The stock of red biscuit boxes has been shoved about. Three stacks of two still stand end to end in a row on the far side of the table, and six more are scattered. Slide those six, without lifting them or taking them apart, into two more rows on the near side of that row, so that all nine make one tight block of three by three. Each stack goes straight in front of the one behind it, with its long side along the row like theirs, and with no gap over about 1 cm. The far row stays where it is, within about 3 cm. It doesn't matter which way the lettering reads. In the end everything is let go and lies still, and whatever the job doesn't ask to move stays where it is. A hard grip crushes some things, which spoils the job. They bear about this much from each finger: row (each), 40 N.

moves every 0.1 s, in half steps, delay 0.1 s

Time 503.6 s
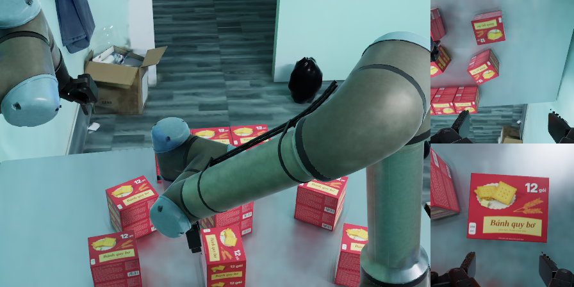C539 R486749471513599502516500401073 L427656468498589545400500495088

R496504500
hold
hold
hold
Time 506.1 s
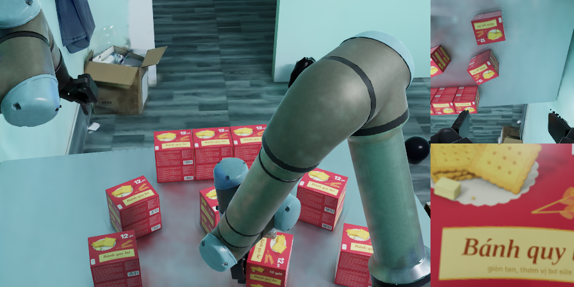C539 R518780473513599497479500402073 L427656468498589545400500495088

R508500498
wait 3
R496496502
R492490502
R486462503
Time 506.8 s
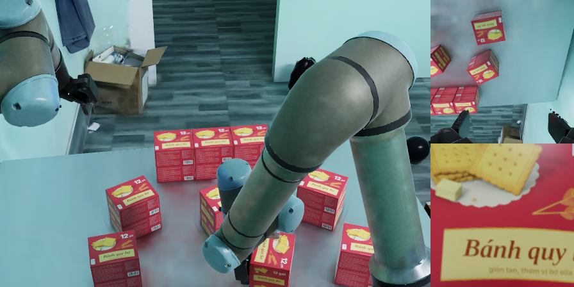C539 R518779472513599497480500402073 L427657468498589545400500495088

R480436505
R484406505
R492396502
R496394502500496500500
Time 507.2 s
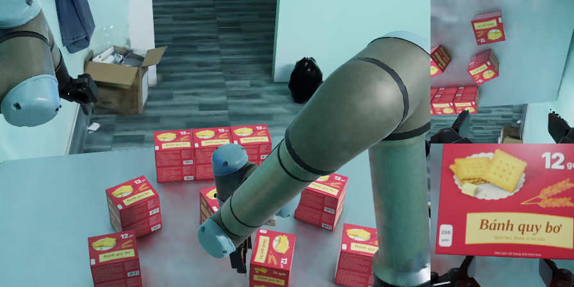C539 R516765473513599497480500402073 L427657468498589545400500495088

R496400504500490500500
R495428512500474500500
R497452516500462500500
R497478526500442500500
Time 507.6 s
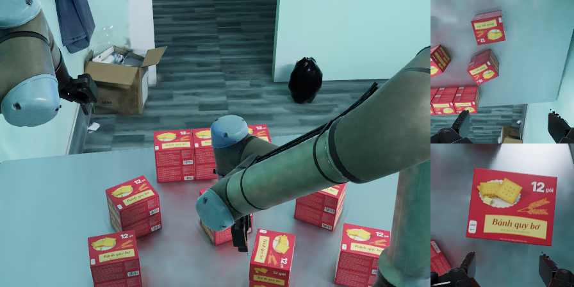C539 R516751475514599499494500400073 L427657468498589545400500495088

R496486530500428502500
R494492538500412502500
R494494540500404500500
R494496544502398500500
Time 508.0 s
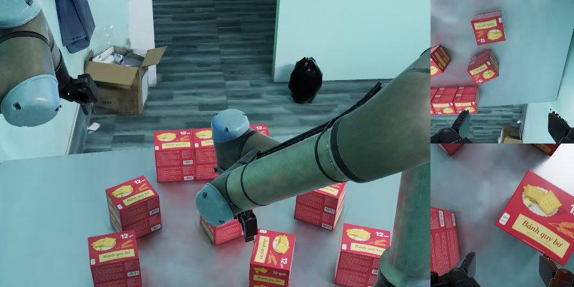C539 R515749481512599506545500410073 L427656468498589545400500495088

R494496544502396500500
R496500544500396500500
R496502542500396500500
R494502544500398500500
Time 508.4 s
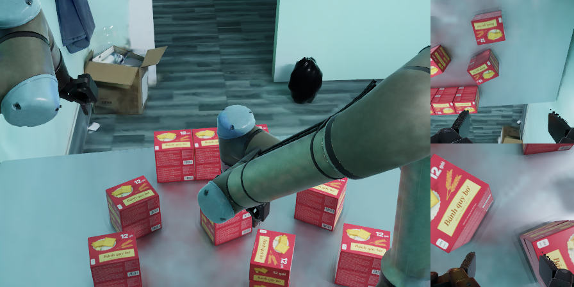C539 R514748489506599512591500458073 L427656468498589545400500495088

R494502542500398500500
R494504538500406500500
R494506536500414500500
R495504528500432500500
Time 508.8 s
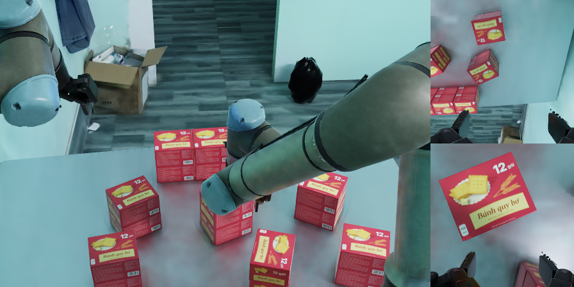C539 R513749496498599513598500518073 L427656468498589545400500495088

R495504524500446500500
R497502514500466500500
R497502510500478500500
R498500504500492500500
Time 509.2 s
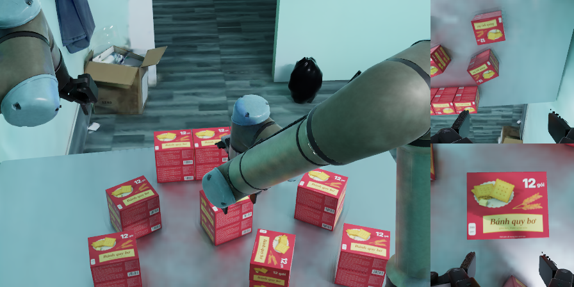C539 R513750499495599512590500543073 L427656468498589545400500495088

hold
hold
hold
R500516502
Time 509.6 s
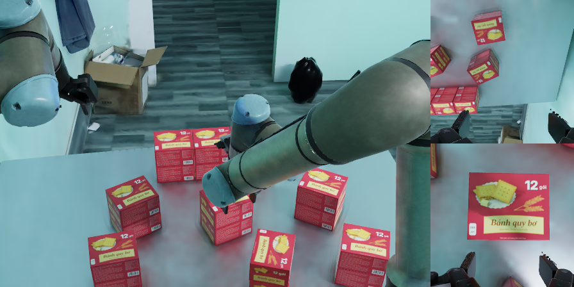C539 R513750499494599512590500544073 L427656468498589545400500495088

R502532502
R502574500
R504604498
R502616498
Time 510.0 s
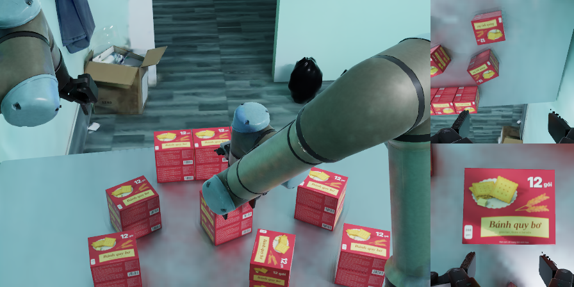C539 R513761500494599512590500544073 L427656468498589545400500495088

R502604498
R500578500
R500560502
R493534512
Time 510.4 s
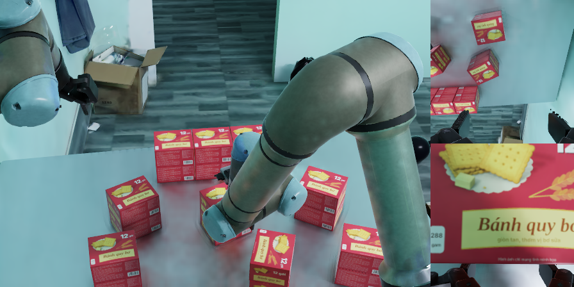C539 R513777500494599512590500544073 L427656468498589545400500495088

R487520523500502500500
R476506533500514500500
R472502535500524500500
R464500544500536500500
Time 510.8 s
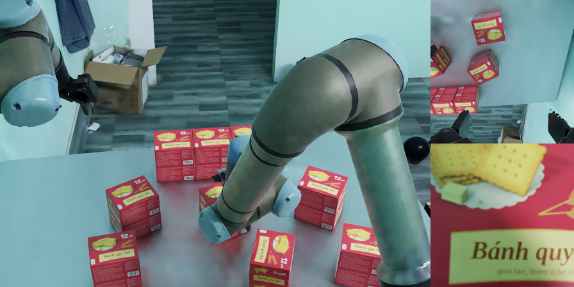C539 R509779505495599512593500537073 L427656468498589545400500495088

R459500552500542500500
R461500560500544500500
R467500560500540500500
R477502561500532500500
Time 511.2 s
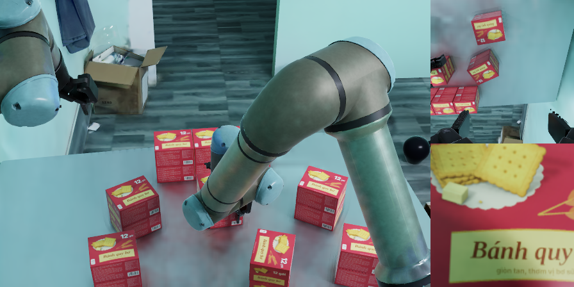C539 R502779515498599513599500512073 L427656468498589545400500495088

R483502559500526500500
R491500558500516500500
R495500558500510500500
R503500556500500500500
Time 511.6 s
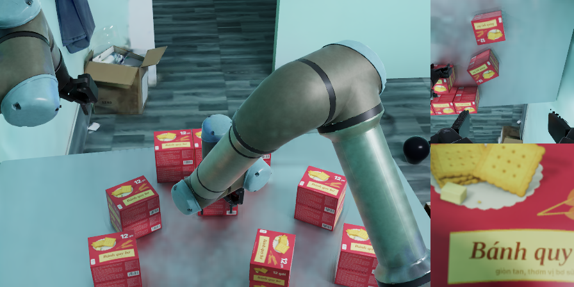C539 R500779526500599513600500500073 L427656468498589545400500495088

R505502554500494500500
R508500546500488500500
R508500542500486500500
R506500530500486500500
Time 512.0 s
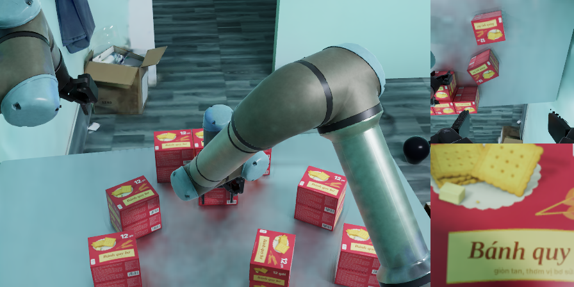C539 R501779535499599513600500506073 L427656468498589545400500495088

R505502524500488500500
R503502510500494500500
R502500506
hold
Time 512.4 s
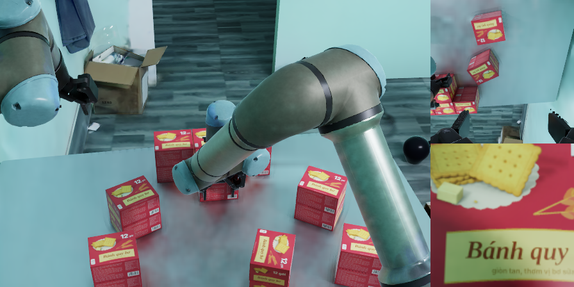C539 R501780538498599513599500511073 L427656468498589545400500495088

hold
R502496494
R503490490
R505462484
R503434482
R519402479500506500500
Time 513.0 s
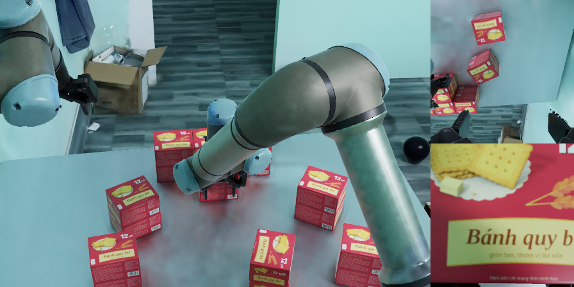C539 R502774536498599513599500510073 L427656468498589545400500495088

R531388480500510500500
R563382475500518500500
R584386468500522500500
R614416456500530500500
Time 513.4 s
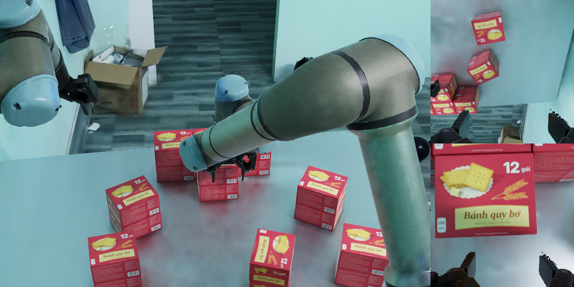C539 R512754531500599513600500501073 L427656468498589545400500495088

R629440449500534500500
R647476444500540500500
R651490442500540500500
R641508445500538500500
